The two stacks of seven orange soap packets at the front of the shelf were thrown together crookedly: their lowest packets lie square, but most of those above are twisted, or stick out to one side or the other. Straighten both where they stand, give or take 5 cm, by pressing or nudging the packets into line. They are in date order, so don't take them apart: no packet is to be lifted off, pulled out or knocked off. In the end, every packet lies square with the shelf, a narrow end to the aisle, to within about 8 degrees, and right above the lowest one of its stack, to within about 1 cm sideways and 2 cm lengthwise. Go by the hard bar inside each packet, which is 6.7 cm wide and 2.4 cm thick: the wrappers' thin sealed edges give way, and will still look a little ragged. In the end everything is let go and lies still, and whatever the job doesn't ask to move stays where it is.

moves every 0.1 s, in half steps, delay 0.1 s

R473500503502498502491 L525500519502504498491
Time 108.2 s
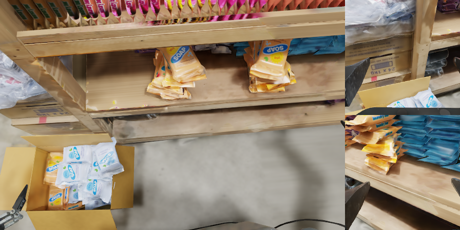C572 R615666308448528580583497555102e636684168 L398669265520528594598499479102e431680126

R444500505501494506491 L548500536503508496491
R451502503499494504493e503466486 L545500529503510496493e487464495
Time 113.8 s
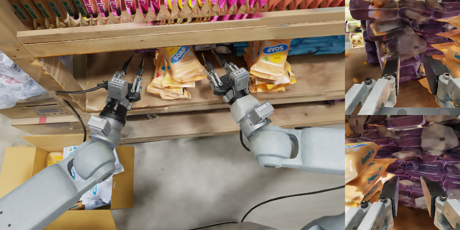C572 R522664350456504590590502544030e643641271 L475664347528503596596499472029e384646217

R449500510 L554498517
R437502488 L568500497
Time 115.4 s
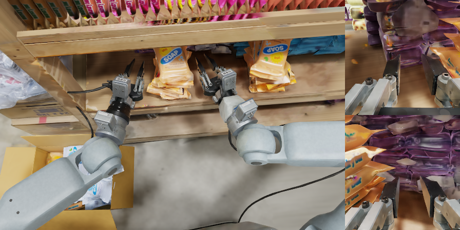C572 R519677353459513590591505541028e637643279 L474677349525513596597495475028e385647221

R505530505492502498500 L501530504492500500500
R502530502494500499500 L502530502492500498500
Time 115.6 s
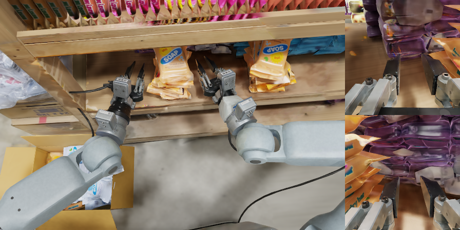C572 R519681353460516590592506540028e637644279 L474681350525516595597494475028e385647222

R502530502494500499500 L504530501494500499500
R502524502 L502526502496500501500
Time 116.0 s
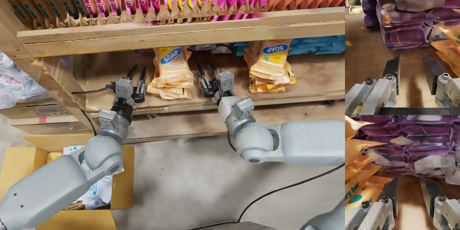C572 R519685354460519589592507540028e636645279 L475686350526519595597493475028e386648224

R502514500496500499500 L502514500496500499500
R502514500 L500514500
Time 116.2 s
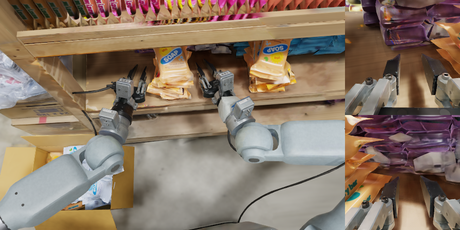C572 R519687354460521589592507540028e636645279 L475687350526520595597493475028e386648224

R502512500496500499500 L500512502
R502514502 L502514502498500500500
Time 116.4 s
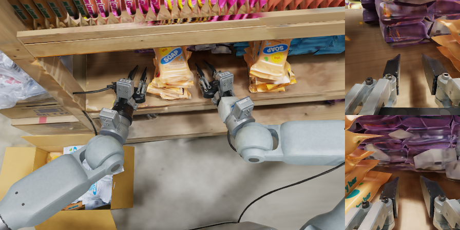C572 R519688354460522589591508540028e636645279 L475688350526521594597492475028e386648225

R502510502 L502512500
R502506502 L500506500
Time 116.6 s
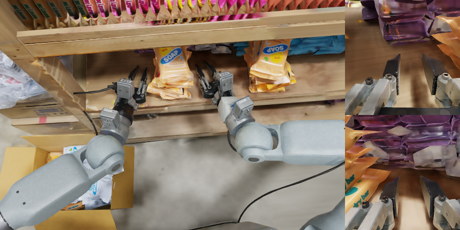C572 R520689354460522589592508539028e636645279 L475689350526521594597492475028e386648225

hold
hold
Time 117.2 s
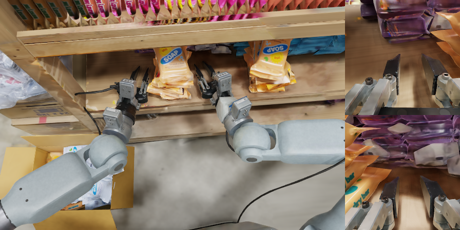C572 R517690354460523589592508539028e634645282 L478690351525523594597492476028e387648229

R465500493 L545498497
R453500491 L551496498
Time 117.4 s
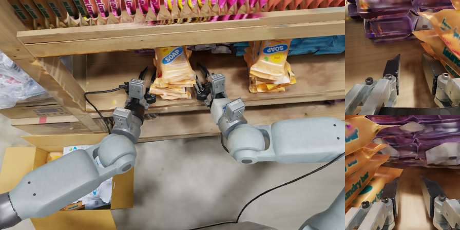C572 R514690353460523589592508539028e630645285 L483690351525523594597493476028e389648234

R491500494 L516496493
R546500503 L461496490
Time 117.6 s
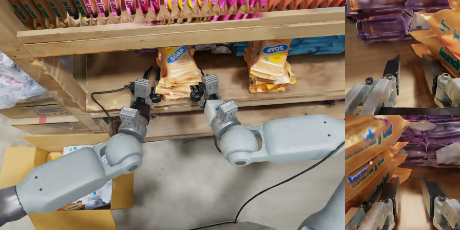C572 R510690352460523589592508539028e628646287 L486690351525523594597493476027e390648236

R575500504 L432498491
R551498502 L448498496
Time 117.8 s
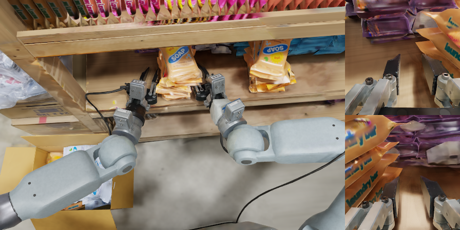C572 R516690353460522589591508540028e633646283 L482690350526523594597492475028e388648231

R520468504514502503500 L479466502516498501500
R499434504528500503500 L499434506530500502500
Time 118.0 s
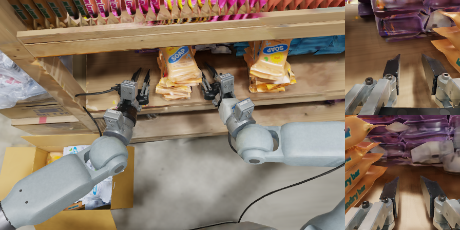C572 R520688353460520589592507539028e637646279 L477688350525521595597493476028e387649227

R474460499518500501500 L528460503518502501500
R448494494 L550494504
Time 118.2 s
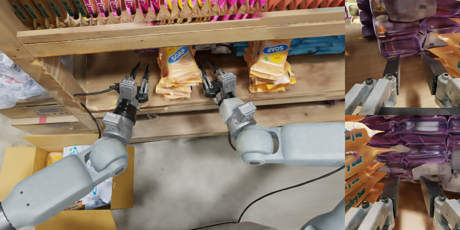C572 R520682354460512591592505539028e636646280 L478682350525511596597496475028e387649228

R436500492 L565500500
R446498496 L559498499
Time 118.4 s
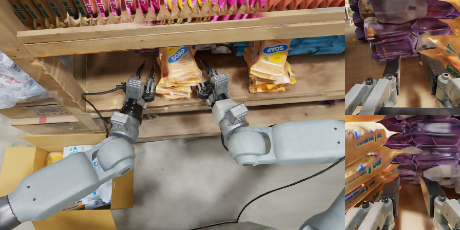C572 R514682353460511591592504540028e631646285 L483682351525511596597497475028e389649233

R498500500 L505498497
R546498503 L458496494
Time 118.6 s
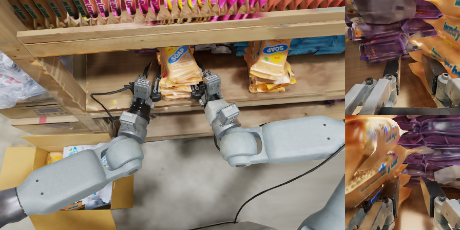C572 R510682353460511591592504540028e628646288 L486682351525511596597497475027e390649236

R573500504 L430496492
R550500504 L450498496
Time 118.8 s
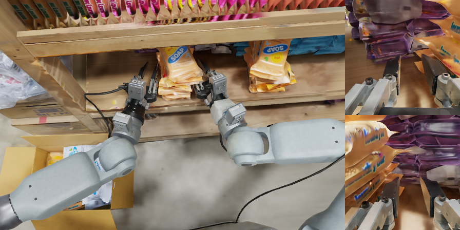C572 R516682353460511591591505540028e632647283 L482682350526511596596496474028e388649231

R520474504508500500500 L479474504508498502500
R499448506516498501500 L498448508518500501500
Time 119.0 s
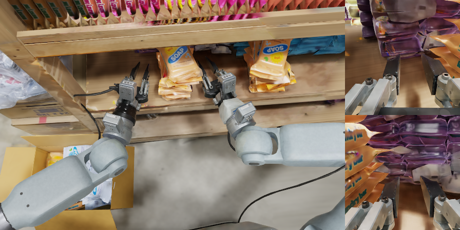C572 R520681354460510591592504540028e637647279 L477681350525511596597497475028e386649226

R475462503512500500500 L525458507512500500500
R452486497 L550486506
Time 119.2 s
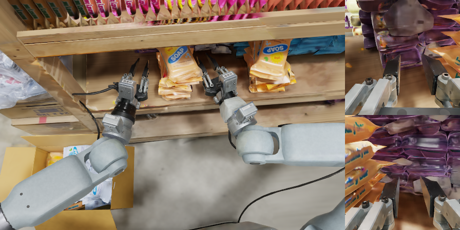C572 R520677354460505591592502540028e636646280 L477677351525505597597498475028e387649227

R438496486 L566494497
R444500485 L561498491
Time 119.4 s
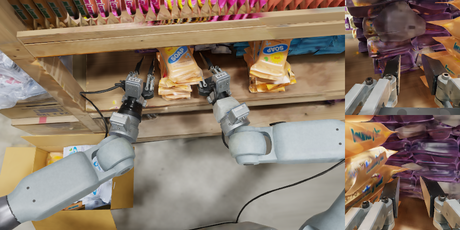C572 R514675353460504592592501540028e631646285 L483676351525505597597499475028e389649232

R496500491 L506498491
R547500501 L459498490
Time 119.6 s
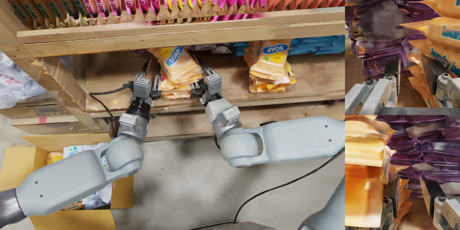C572 R510675352460504592592501540028e628646287 L486676351525505597597499475027e390649235

R573500504 L432498491
R550498504 L450498496
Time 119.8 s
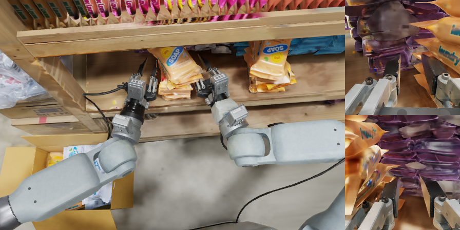C572 R516676353459504591591502541028e633647283 L482676350526505596597498474028e388649230

R520474504 L479474504
R500450508 L498450510504500501500
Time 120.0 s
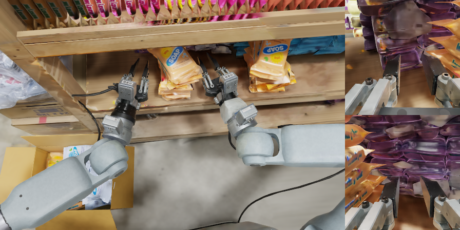C572 R520675353460505592592502540028e637646278 L477676350525505597597498475028e386649225

R473456505 L525452509
R448480496 L552482504
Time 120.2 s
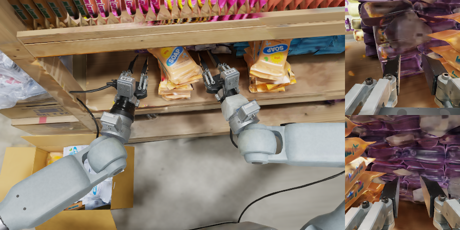C572 R520671354460505592592502540028e637645279 L477671351525504597597499475028e386648226

R437498490 L565496499
R447500492e446510548 L560498497
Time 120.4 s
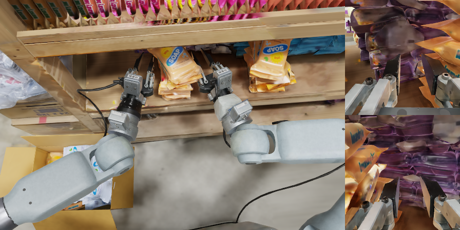C572 R514669353460504592592501540028e632644283 L483670351525503597597499475028e388647231

R498500498e502514500 L505498497
R547500501 L459498492
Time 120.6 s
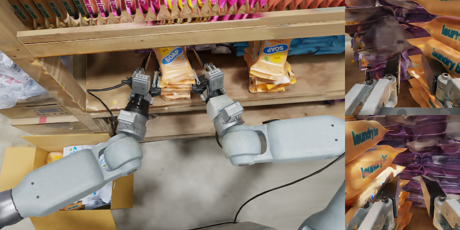C572 R510669353460504592592501540028e629645286 L486670351524503597597499476027e390647234

R573500504 L432498491
R551500502 L450498496
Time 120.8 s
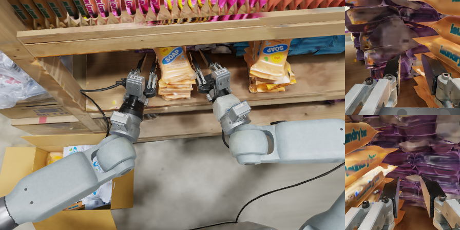C572 R516670353459504591591502541028e635646281 L482670350526503597597499474028e387648229

R518474501 L482472500
R496448501 L501446504
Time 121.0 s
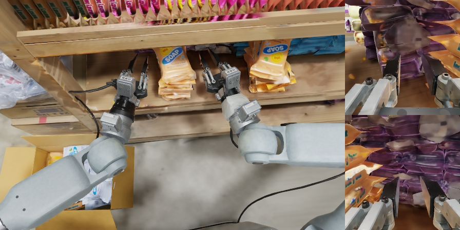C572 R520669354460505592592502540028e639646277 L477670350525504597597499475028e386648224

R495432505 L505428505
R499434504 L503432505
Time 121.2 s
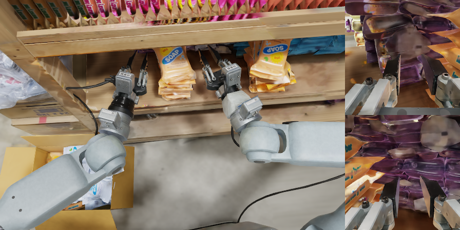C572 R520664354460505591592502540028e639644276 L477665351525504597597499475028e386647224

R475460501 L528458503
R452482497 L550480504
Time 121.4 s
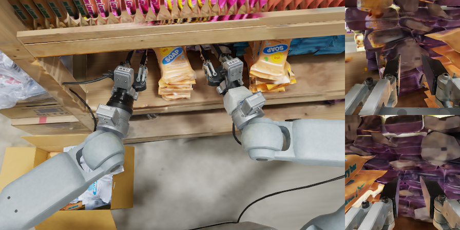C572 R519659354460505592592502540028e638642277 L478659351525504597597499475028e386645225

R438498492 L561496500
R449500492 L555498499
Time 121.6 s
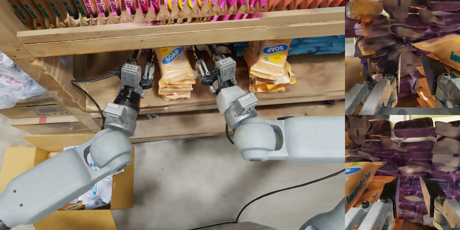C572 R514658354460504591592501540028e634641281 L483658352525503597597499475028e388644230

R492500488500490502500 L507498487500510500500
R532502484500480502500 L464500475498522498500
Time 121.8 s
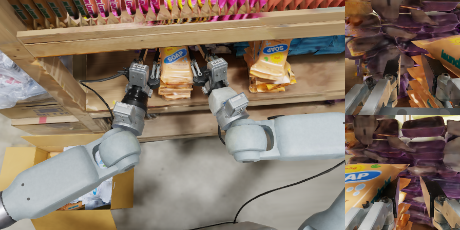C572 R510658353459504591591502541028e632640283 L486658352526504597597499474027e389644231

R557504481500480500500 L437500469498522498500
R541502490500490500500 L452500486500510500500
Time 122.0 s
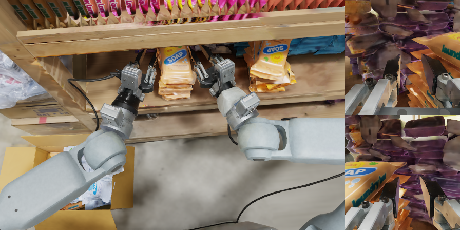C572 R514658351451504587587502549028e639642276 L483658348535504594594498465028e386645222

R525504468498492502500 L473502470498506500500
R515506442496488501500 L491506441496510499500
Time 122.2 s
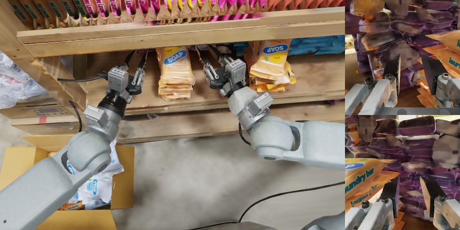C572 R517659350449504586586503551028e645644268 L478659346537504593593498463028e384647214

R524508431494486499500 L484506428496508499500
R513504454496490499500 L495504452498506500500
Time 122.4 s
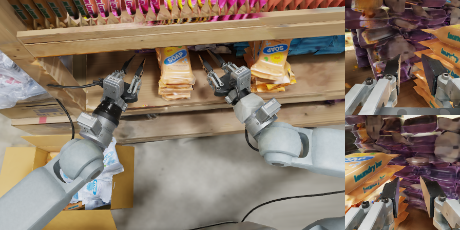C572 R519659343445505583583504555028e649646262 L477660340540506591592497460028e383649206

R519506457498488502500 L497506455498506500500
R521512443496480501500 L493510442496508499500
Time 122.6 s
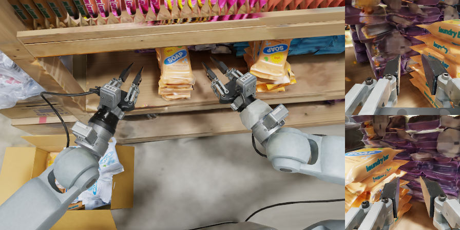C572 R521660339441506580581504559028e653648254 L476660335542507590591496458028e382650199

R531514445496482501500 L488512437496508499500
R522508461498488502500 L495506454498506500500
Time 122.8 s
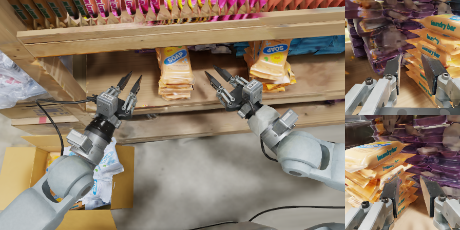C572 R523661333435507576576506565028e657650244 L475662329545508589589495455028e383652192

R518508469498490502500 L495506464498504500500
R516508471498488502500 L496506467498506500500
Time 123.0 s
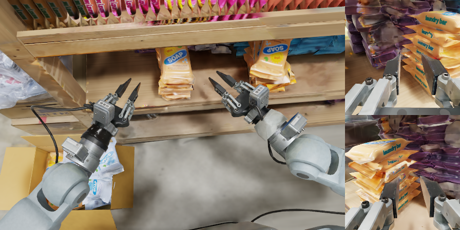C572 R525662329432507573573507568028e659653235 L474662325547509588589494454028e384654186

R517510477496490501500 L496504471
R516508483498492500500 L494504476
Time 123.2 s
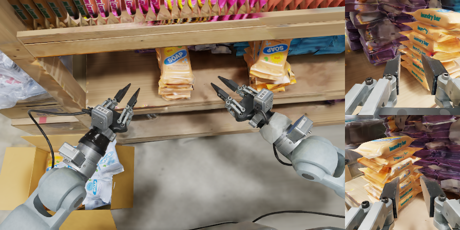C572 R526663326428508569570508571028e660654229 L473663322548509587588494452028e384655182

R513506486498494500500 L498504479500504500500
R512504490498496500500 L499504485
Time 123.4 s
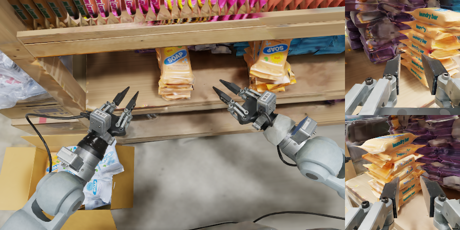C572 R527663324426508567568508573028e660656225 L473663320549509587587494452028e385656179

R508502491500496500500 L496504489
R507502493500496500500 L498504489
